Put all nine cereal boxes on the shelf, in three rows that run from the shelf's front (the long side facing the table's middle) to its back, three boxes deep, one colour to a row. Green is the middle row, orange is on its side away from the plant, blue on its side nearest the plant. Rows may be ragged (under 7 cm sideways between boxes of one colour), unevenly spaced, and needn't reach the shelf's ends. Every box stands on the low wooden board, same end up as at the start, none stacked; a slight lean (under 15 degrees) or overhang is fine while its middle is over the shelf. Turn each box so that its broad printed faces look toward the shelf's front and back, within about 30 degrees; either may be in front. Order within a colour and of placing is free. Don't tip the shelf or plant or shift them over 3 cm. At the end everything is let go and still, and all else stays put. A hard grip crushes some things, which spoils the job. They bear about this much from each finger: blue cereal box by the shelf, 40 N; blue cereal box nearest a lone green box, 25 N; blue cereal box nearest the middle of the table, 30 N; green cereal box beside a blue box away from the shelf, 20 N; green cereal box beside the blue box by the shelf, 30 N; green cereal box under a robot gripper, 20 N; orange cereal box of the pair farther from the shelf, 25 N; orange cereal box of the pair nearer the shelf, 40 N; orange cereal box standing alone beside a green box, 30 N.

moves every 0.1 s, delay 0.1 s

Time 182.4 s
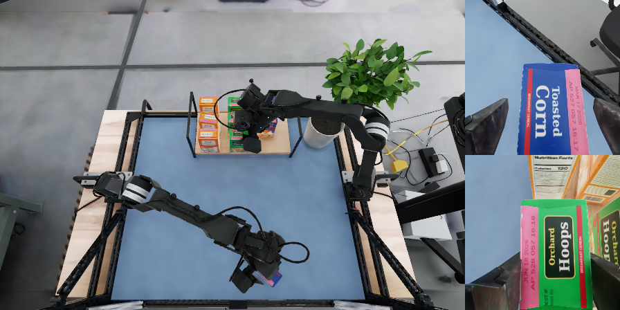C566 R506692357452587500499499600041 L530703241550572452432498426066

R500502500
R500503500
R500502500
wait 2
R500502500
R500502500
R500502500
R500502500
R500502499
R501503500
R501503500500500499514 L500500500500501500494
R500502499500500499512 L500501500500501500494
R502495500500500499507 L500502499500500500488
R505486500 L500501500500500500488
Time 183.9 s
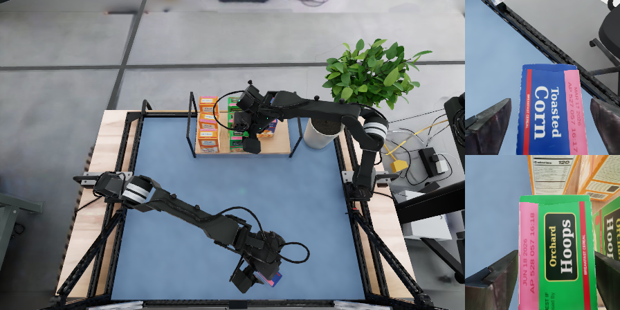C566 R506694357453588500499500600052 L530703241550572452432498427060

R509473499 L500501500500500500488
R513463500 L500500501500500500488
R519463498501501500500 L499499500500500500488
R523469495502501498500 L500496500500500500488
R527476492503501497500 L500490513499497500488
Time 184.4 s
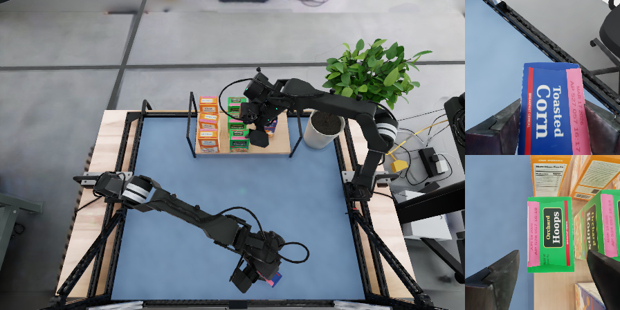C566 R512680356454589501499499600052 L530703241550572452432498426040

R530480490503502497500 L501483526499494500488
R532485489504503497500 L502482542500490500488
R533487488505502497500 L502481550500488500494
R534489487505503498500 L501485559501486501494
R535492486504503498500 L501486566501485502494
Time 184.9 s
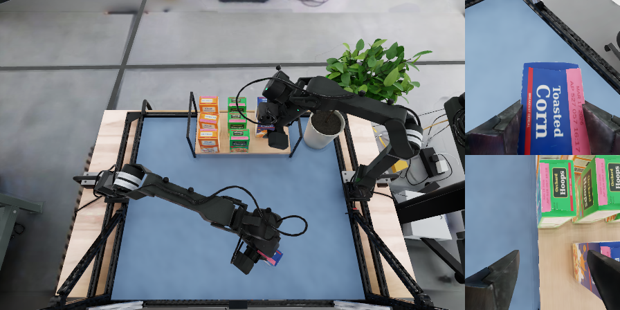C566 R528671351459591508502492600052 L531695258556572460443498418038

R534494485504504500500 L500488569500485502504
R533495485504504501500 L500491572500485502500
R531496485503505504500 L501492573499485502500
R530496484502505506500 L500492572499485502500
R526497484500505508500 L501493572499487501500
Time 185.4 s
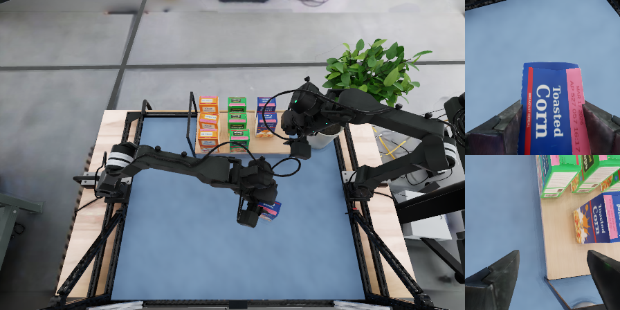C566 R544669344458589517509486599052 L531689293562574476467497405038

R523497485499505510500 L502494572499488500500
R520498486498505512500 L504493573500488499500
R517498487497506513500 L505494572500489499500
R514497488497505514500 L506494568501490498500
R513497489497505515500 L506493565501490498500
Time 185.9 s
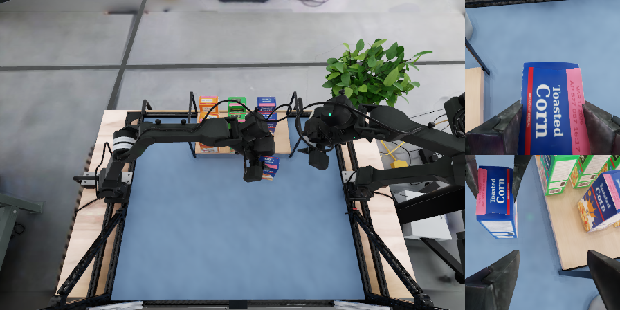C566 R555668338443580520521491597052 L533686330567574489489496401038

R511496492498505513500 L506496556501491498500
R509495495499504512500 L505497550501492498500
R507494498500503509500 L504500535501495499500
R505495500500503507500 L502502523500496500500
R502497500500502503500 L501502509
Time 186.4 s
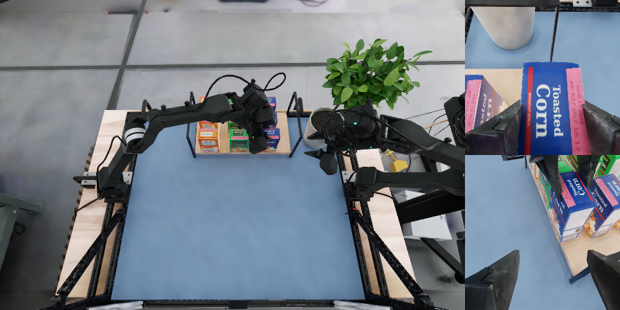C566 R559666335430568523529498596052 L535685354569572500502498400038

R501498500 L500501503
hold
hold
hold
L501505502
L502511505
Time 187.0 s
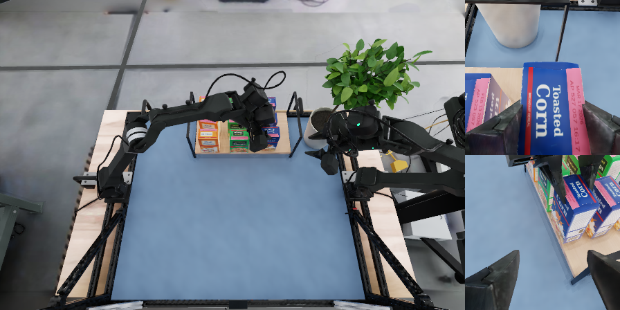C566 R560666335430567523531499595052 L535686356569572500503498400038

L502515504
L501517502
L500513500
L500508499
L500505500
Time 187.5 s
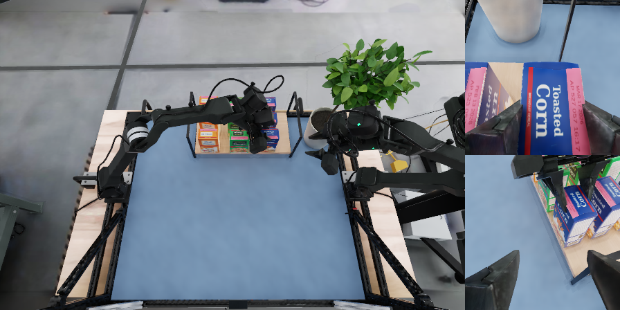C566 R560666335429567523531499595052 L535692357570572501503497400038

L500504500
L500503501
L500504500
L500504499
L499503500
L500503500
L500502500
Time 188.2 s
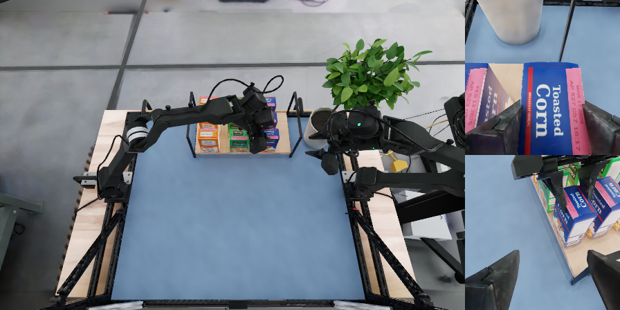C566 R560666335429567523531499595052 L536692357570571501503498400038

L500502500
L500502500
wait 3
L499502500
L499502500
hold
hold
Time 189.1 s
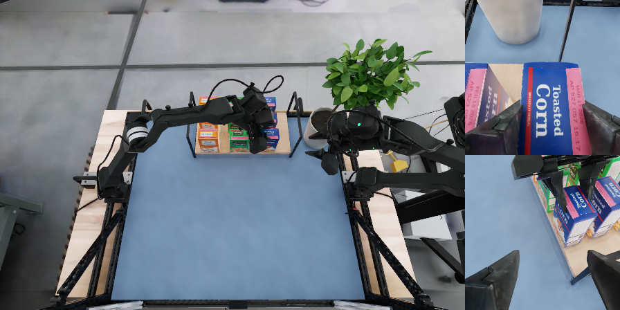C566 R560666335429567523531499595052 L536692357570571501503498400038

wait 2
L500501500500500500516
L499501500500500500516
L500502500500500501510
L501496501
L501495501
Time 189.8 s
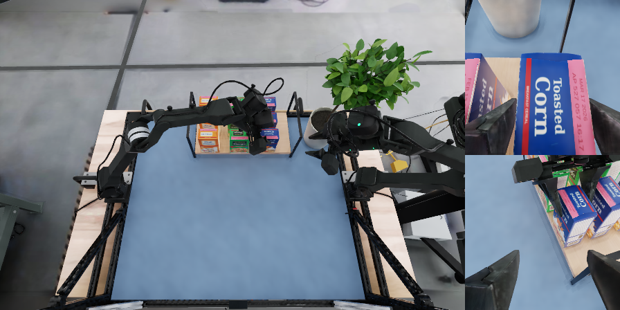C566 R560666335429567523531499595052 L535694357569573500503497400053

hold
L497493500
L495486500
L490474500
L486465501
